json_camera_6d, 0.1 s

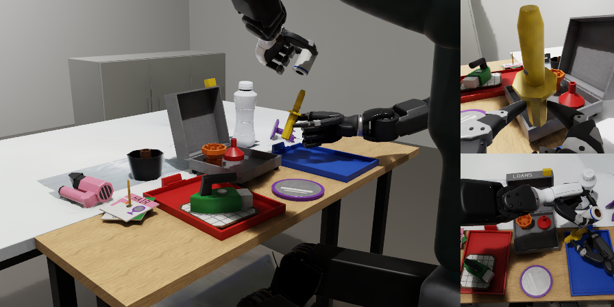R 148 -70 1056, -90 17 -40, -43 -23 87, 19, tips 20 73 204, 16 114 201, 3 69 135, -20 76 137, -43 84 138. L 184 -234 1014, 89 22 41, -38 -17 91, 36, tips 6 84 185, 10 141 181, 20 97 133, 42 104 129, 65 111 125. Camera 349, 0 -96 -29
{"right": {"position": [0.148, -0.070, 1.056], "rotation": [-0.057, -0.959, -0.278, -0.432, -0.228, 0.872], "gripper": 0.019, "thumb": [0.020, 0.073, 0.204], "index": [0.016, 0.114, 0.201], "middle": [0.003, 0.069, 0.135], "ring": [-0.020, 0.076, 0.137], "little": [-0.043, 0.084, 0.138]}, "left": {"position": [0.184, -0.234, 1.014], "rotation": [-0.268, 0.961, 0.069, -0.376, -0.170, 0.911], "gripper": 0.036, "thumb": [0.006, 0.084, 0.185], "index": [0.010, 0.141, 0.181], "middle": [0.020, 0.097, 0.133], "ring": [0.042, 0.104, 0.129], "little": [0.065, 0.111, 0.125]}}

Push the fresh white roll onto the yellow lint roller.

{"right": {"position": [0.148, -0.070, 1.056], "rotation": [-0.057, -0.959, -0.279, -0.432, -0.228, 0.872], "gripper": 0.000, "thumb": [0.020, 0.073, 0.204], "index": [0.016, 0.114, 0.201], "middle": [0.003, 0.069, 0.135], "ring": [-0.020, 0.076, 0.137], "little": [-0.043, 0.084, 0.138]}, "left": {"position": [0.197, -0.237, 1.020], "rotation": [-0.170, 0.968, 0.186, -0.341, -0.235, 0.910], "gripper": 0.000, "thumb": [0.006, 0.084, 0.185], "index": [0.010, 0.141, 0.181], "middle": [0.020, 0.097, 0.133], "ring": [0.042, 0.104, 0.129], "little": [0.065, 0.111, 0.125]}}
